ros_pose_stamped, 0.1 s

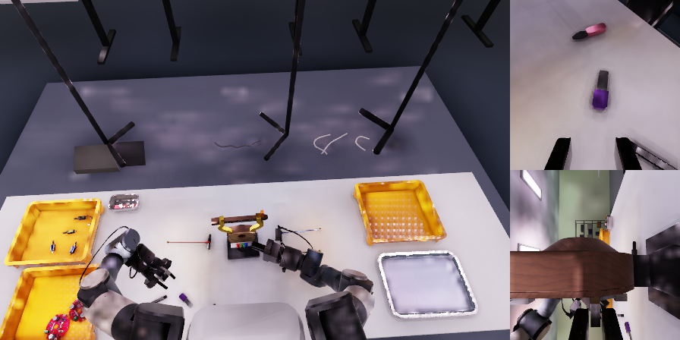R 362 -31 112, 40 92 0, 0 0 -100, 8. L 242 313 70, -42 -57 -71, -81 59 0, 33. Camera -98 -22 1317, 57 -2 -82, -5 -100 -1
right_pose: {position: {x: 0.3616, y: -0.0306, z: 0.1123}, orientation: {x: -0.691, y: 0.144, z: -0.145, w: 0.693}}
right_gripper: {position: 0.0079}
left_pose: {position: {x: 0.2416, y: 0.3126, z: 0.0703}, orientation: {x: 0.416, y: -0.824, z: 0.175, w: 0.342}}
left_gripper: {position: 0.0329}

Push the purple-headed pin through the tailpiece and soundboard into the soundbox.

right_pose: {position: {x: 0.3613, y: -0.0305, z: 0.1122}, orientation: {x: -0.691, y: 0.145, z: -0.145, w: 0.694}}
right_gripper: {position: 0.0000}
left_pose: {position: {x: 0.2399, y: 0.3121, z: 0.0679}, orientation: {x: 0.367, y: -0.847, z: 0.154, w: 0.352}}
left_gripper: {position: 0.0341}
